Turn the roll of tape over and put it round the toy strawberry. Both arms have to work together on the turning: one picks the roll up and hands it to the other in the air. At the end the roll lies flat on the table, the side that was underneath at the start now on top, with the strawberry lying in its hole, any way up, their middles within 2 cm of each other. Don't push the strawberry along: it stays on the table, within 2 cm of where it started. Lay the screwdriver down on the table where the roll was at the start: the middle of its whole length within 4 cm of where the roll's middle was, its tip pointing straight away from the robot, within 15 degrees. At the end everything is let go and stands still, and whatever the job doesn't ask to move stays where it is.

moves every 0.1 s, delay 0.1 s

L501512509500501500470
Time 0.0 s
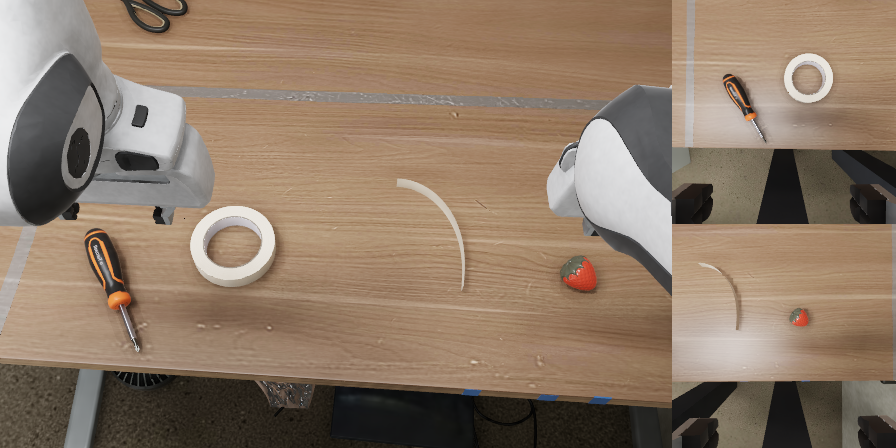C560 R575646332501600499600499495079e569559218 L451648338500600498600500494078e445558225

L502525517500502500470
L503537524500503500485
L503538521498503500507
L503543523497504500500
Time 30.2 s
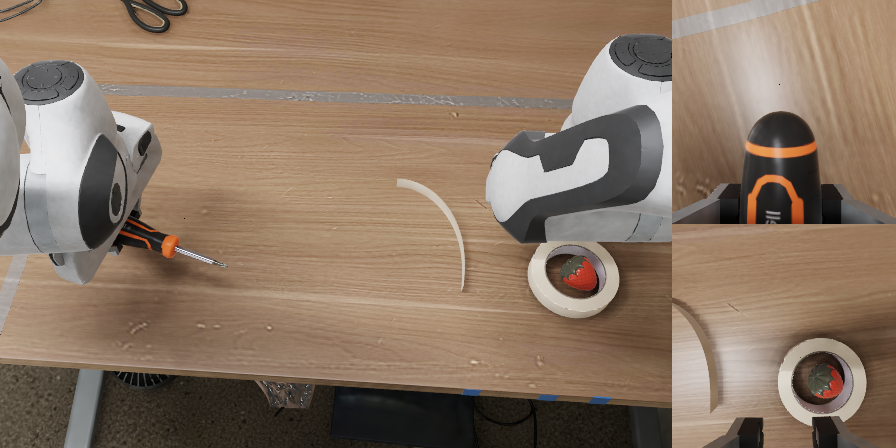C560 R572686358501600502599499487027e569556273 L436700362499600501532499595039e443560291

R499486479498502501500 L515488488499479498490
R501495482497502500500 L518487487499475498490
R502499485497502499500 L521487487499473498490
R502499486497501499500 L522488487499472499490
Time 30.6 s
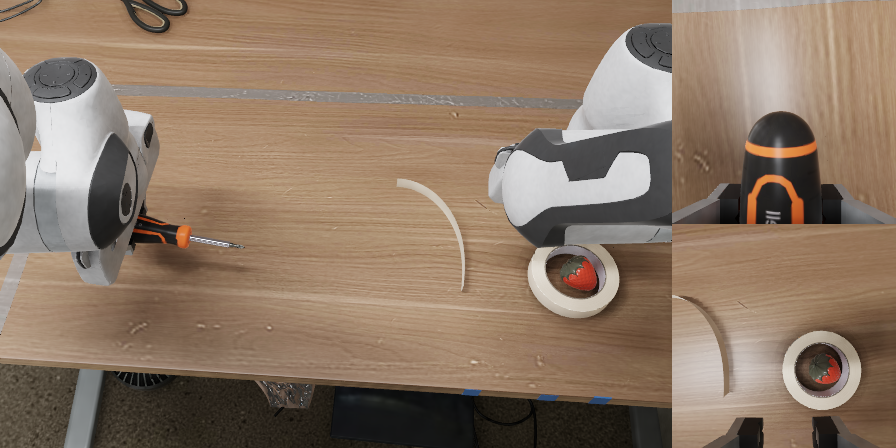C560 R571682355500600502599500487027e574554266 L440698362499600502509499600039e445559288

R501498489 L522489487499472499490
R500496493 L522490487498472498490
R499496496 L521492487498472498490
R499498499 L520493488499472499490
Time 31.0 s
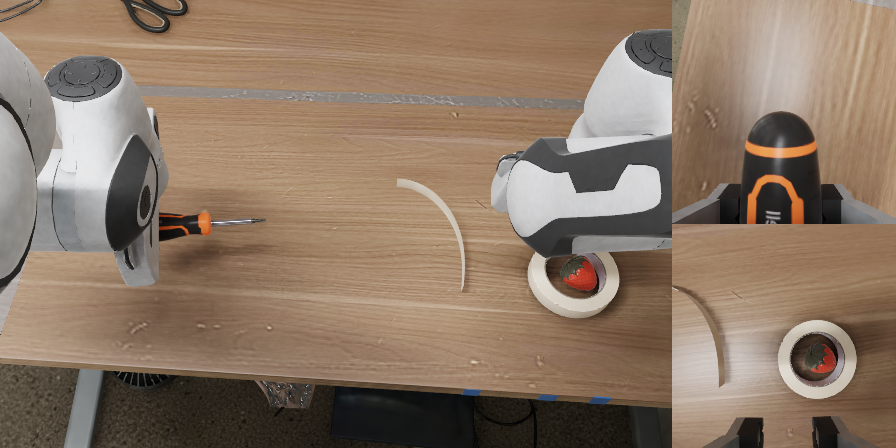C560 R572681352501600500599500486027e574554264 L447697361499600501481499598039e447558287

L520495488499472499490
L520496488499472499490
R500502501 L519497488499472499490
R501502501 L518499488499472499490
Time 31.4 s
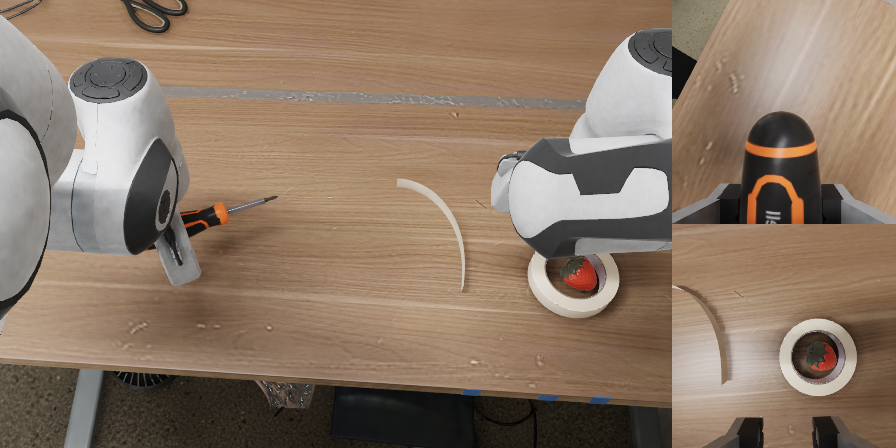C560 R571681352500600500599500486027e575554263 L453697360499600501454499589039e448558286

R501502501 L517500489499472499490
R501501501 L517502489499472499490
R501501502 L516505490500472499490
R501501502 L516507491500472499490
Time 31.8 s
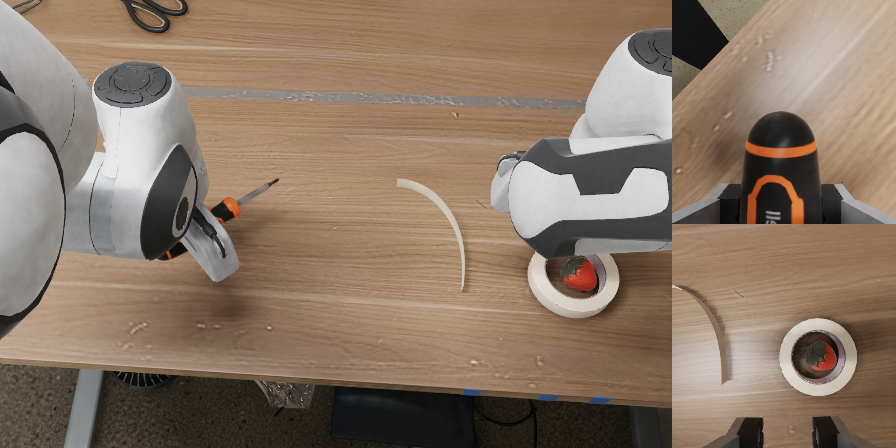C560 R571681352500600500599500486027e575554263 L458697358499600500431499573039e450558286

R501501502 L515510492500472499490
R501501502 L514513493500472499490
R501501502 L513516493500472499490
R501501502 L512518494500472499490
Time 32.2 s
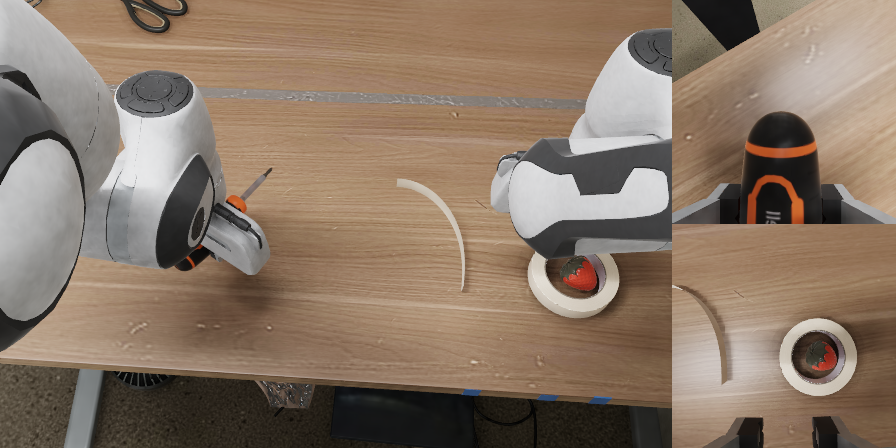C560 R572681352500600500599500486027e575554263 L462700357499600501414499551039e452559288

R501501502 L511519494500472499490
R501501502 L510520495500472499490
R501501502 L508520496500472499490
R500500502 L507525497500475499490
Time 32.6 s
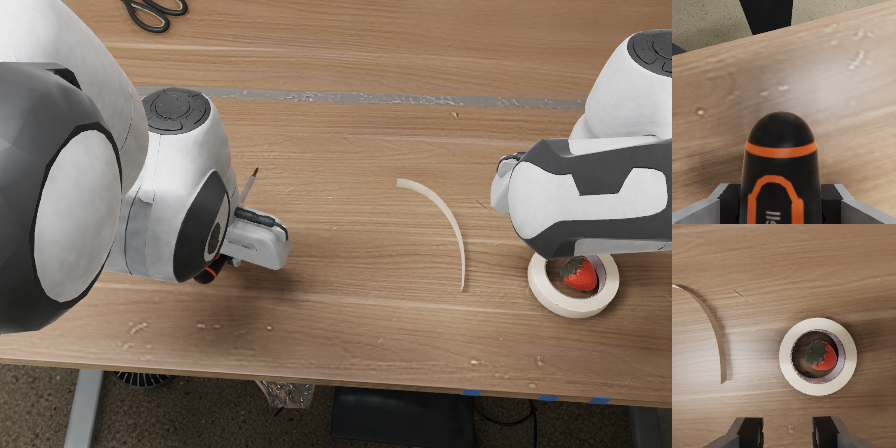C560 R572681352500600500599500486027e575554263 L466705356499600501403499525039e455561292

R500500502 L505527499499480499490
L504527500499484499490
L502521501499489499490
L503518502500493499490
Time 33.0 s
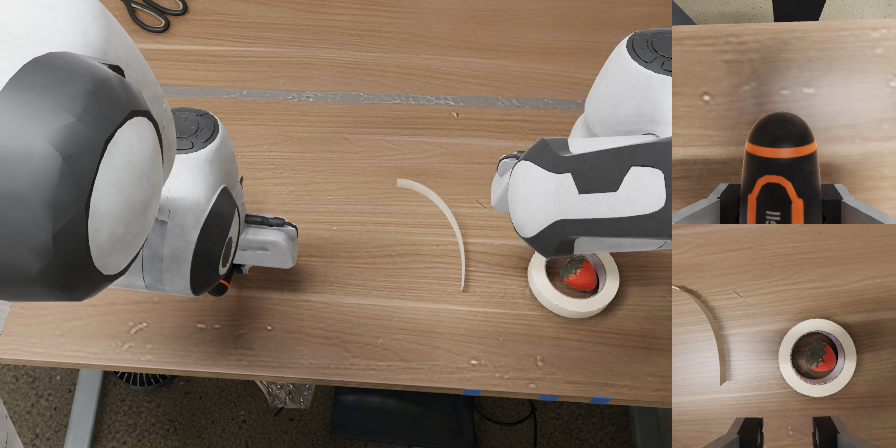C560 R572681352501600500599499486027e575554264 L466711355499600500400499508039e458564297

L503516501500496499490
L504514501
L504514500
L503511500
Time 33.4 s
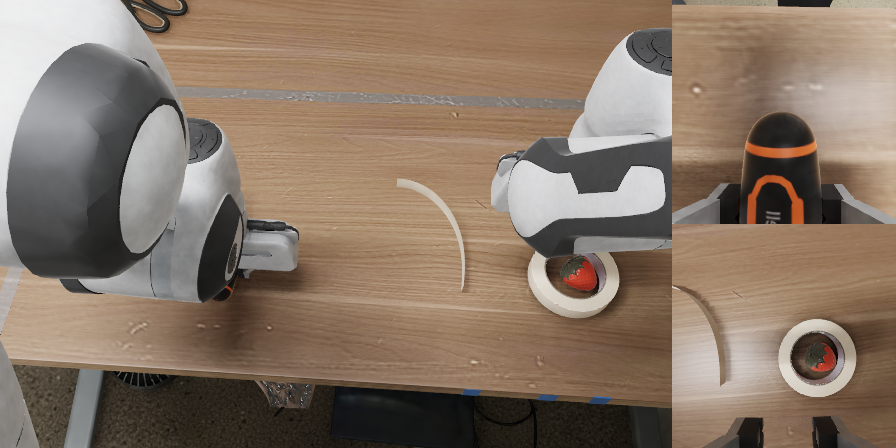C560 R572681352501600500599499486027e575554264 L466715355499600500400499506039e459567301

L503511500
L502511501
L502510501
L502509501
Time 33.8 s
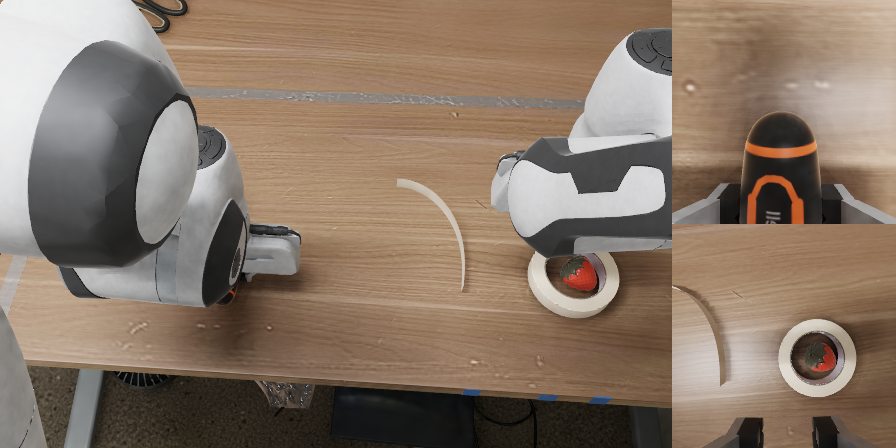C560 R572681352501600500599499486027e575554264 L467717355499600500400499506039e460569303

L501506500
L501504500
L501503500
L501502500
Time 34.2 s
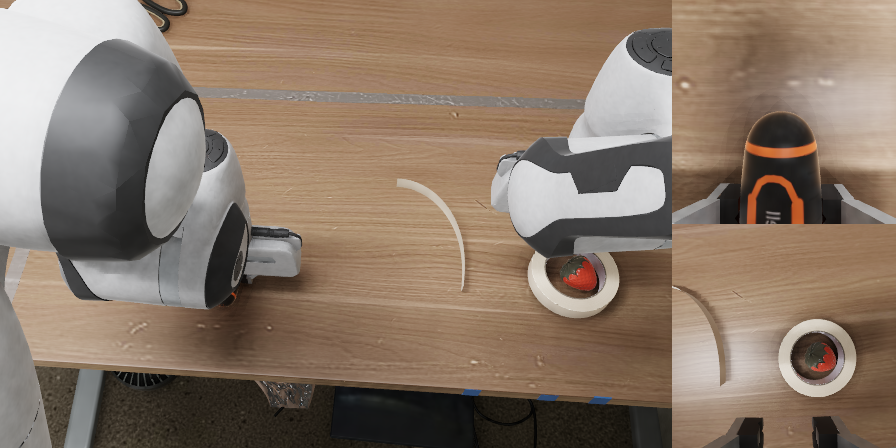C560 R572681352501600500599499486027e575554264 L467718355499600500400499506039e460570304

L501502500
hold
hold
hold
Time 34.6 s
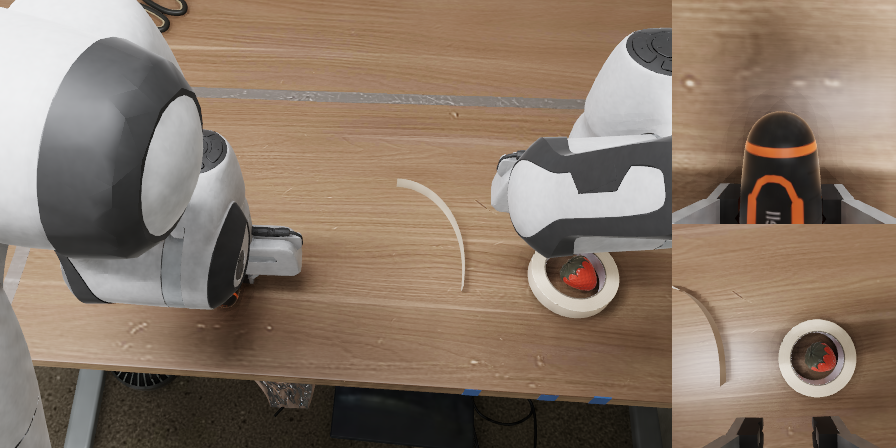C560 R572681352501600500599499486027e575554264 L467719355500600500400500504039e460570304

hold
hold
L500500500500501500522
L500500500500501500522
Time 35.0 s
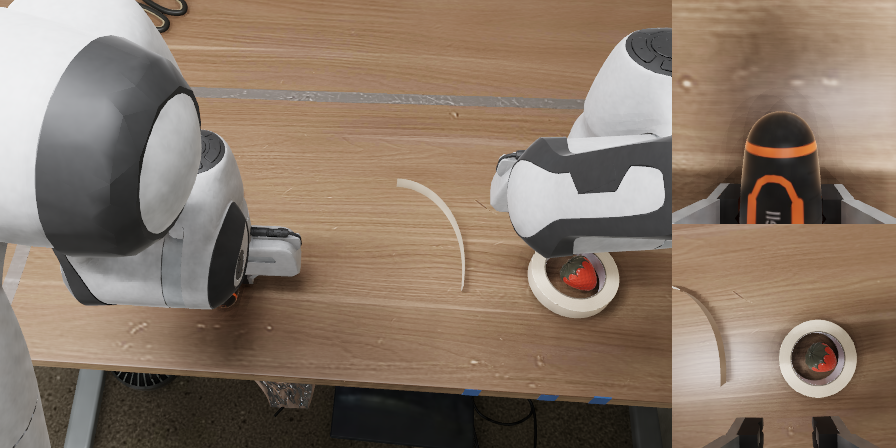C560 R572681352501600500599499486027e575554264 L467719355500600500400500505039e460570305

L500500500500500500522
L500500500500500500506
hold
hold
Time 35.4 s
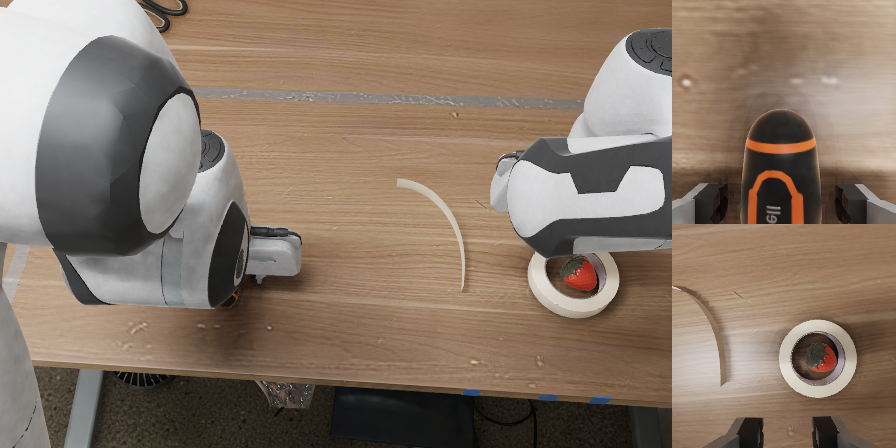C560 R572681352501600500599499486027e575554264 L467719355500600500400500505060e460570305

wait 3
L500488499
L500476499
L500452499
L500430498
